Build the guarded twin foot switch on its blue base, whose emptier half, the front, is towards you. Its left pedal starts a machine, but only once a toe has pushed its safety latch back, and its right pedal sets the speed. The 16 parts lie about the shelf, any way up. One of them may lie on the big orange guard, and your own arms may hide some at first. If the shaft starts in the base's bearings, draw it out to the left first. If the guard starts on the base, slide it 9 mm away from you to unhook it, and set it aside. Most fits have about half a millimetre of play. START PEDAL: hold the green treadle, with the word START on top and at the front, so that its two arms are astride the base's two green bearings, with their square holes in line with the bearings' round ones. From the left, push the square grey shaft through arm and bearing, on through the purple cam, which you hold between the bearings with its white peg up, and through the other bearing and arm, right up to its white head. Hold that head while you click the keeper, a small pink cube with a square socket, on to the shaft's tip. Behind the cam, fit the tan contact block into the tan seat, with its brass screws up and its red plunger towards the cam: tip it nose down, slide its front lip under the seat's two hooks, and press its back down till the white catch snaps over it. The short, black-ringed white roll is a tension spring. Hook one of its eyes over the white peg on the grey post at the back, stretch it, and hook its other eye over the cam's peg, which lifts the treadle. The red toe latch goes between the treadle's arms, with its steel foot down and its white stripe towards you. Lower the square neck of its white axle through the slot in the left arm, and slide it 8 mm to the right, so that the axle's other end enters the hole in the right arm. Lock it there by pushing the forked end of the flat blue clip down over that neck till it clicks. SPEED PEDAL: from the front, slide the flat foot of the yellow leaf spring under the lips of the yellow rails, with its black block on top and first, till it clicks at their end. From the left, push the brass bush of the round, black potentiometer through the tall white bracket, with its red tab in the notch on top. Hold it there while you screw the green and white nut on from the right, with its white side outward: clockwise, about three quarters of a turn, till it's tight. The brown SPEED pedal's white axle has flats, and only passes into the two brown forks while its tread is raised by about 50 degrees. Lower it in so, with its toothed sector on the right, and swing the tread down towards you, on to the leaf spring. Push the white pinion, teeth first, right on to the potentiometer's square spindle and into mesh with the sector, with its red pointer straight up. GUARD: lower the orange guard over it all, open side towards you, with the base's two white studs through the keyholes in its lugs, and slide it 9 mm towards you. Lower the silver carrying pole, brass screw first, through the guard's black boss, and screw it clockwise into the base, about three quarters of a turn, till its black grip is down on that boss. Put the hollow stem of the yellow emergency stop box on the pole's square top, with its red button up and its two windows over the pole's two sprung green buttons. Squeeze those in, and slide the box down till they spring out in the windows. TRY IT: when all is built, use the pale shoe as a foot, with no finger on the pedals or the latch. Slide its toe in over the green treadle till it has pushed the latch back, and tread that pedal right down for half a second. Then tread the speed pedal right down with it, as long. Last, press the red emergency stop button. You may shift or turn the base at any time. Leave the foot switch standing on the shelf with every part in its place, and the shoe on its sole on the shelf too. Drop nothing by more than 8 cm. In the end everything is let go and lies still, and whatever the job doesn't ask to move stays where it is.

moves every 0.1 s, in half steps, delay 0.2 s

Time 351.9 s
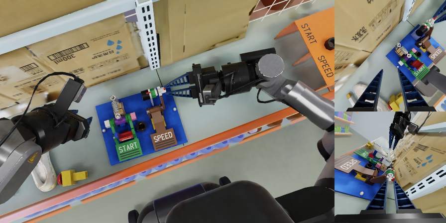C579 R504691304403518486478439576016e618666266 L450681283518591538590500457040e412605199

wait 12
R498500499
R500500500
R500500500500500500514
R500500500500500500511
R500500500500500500508
hold
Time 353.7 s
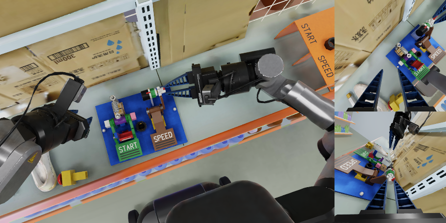C579 R504692304403518486477438576022e618665266 L450681283518591538590500457040e412605199

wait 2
R504500501
R508498500
R510498501e511480505
R512500502e511478505
R510502501
